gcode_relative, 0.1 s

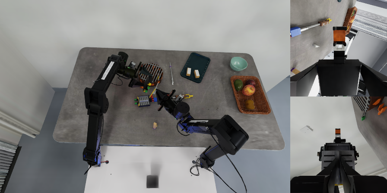R 346 -30 207, 80 60 4, -26 40 -88, 5. L 414 25 211, -18 -91 -37, 26 -40 88, 76. Camera -126 47 979, 49 -1 -87, 1 -100 2

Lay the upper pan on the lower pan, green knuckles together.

T1 G91 G1 X11.3 Y2.5 Z-1.7 A-1.4 B0.0 C0.5 S0.0
T2 G91 G1 X0.0 Y0.0 Z0.0 A0.0 B0.0 C0.0 S35.0
